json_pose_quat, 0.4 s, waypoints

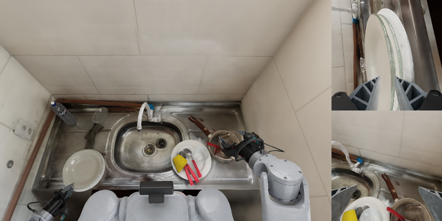R 256 -292 411, 77 24 -59, 30 -96 0, 82. L 121 459 63, 83 -35 -43, -41 12 -90, 18. Camera 8 -23 1082, 48 -2 -88, -2 -100 1
{"right": {"position": [0.256, -0.292, 0.411], "rotation": [0.068, -0.881, -0.133, -0.449], "gripper": 0.082}, "left": {"position": [0.121, 0.459, 0.063], "rotation": [0.285, -0.483, 0.692, -0.454], "gripper": 0.018}}

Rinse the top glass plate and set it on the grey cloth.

{"left": {"position": [0.118, 0.460, 0.064], "gripper": 0.000}}
